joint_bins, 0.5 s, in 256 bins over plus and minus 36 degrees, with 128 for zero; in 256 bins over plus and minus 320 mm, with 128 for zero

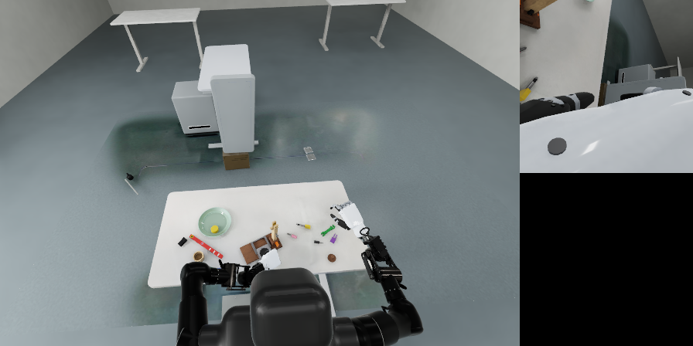R joints 14 -46 75 78 -109 -26 30, 478 -309 314, 54 73 -43, 51 12 85, 24, tips -26 118 185, -32 167 206, -38 125 157, -59 130 148, -79 136 140. L joints -63 6 16 -83 131 -10 26, 356 -16 25, 21 8 -97, 40 -91 2, 23, tips 10 117 196, 12 175 203, 23 127 151, 45 133 146, 66 138 140. Camera -45 34 1238, 65 -2 -76, -5 -100 -2

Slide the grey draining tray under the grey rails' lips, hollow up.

128 128 128 128 128 128 128 78 128 128 128 128 128 128 128 128 128 128 128 128 128 128 128 128 127 128 128 128 126 129 63 128 128 128 128 129 128 128 128 128 128 128 128 128 128 128
